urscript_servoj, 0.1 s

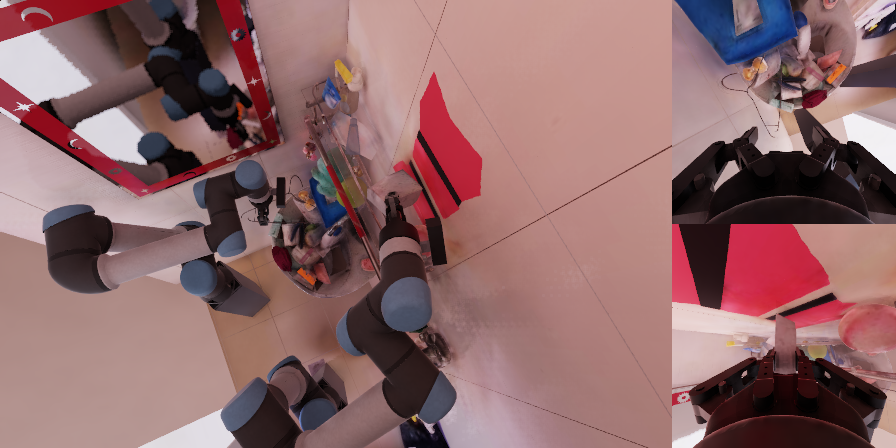R joints -182 -96 57 -94 -56 41, 486 -49 766, 59 53 -61, -22 -62 -75, 25. L joints -205 -116 116 -88 -90 17, 326 300 312, -2 1 -100, -67 -74 0, 85. Camera 214 -149 1527, 19 20 -96, 72 -69 0
servoj([-3.1828, -1.6704, 0.9906, -1.6396, -0.9783, 0.7189]) # right
rq_move(179) # right
servoj([-3.5772, -2.0307, 2.0291, -1.5444, -1.5693, 0.2984]) # left
rq_move(0) # left

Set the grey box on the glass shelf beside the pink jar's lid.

servoj([-3.1826, -1.6749, 1.0112, -1.6557, -0.9790, 0.7188]) # right
rq_move(255) # right
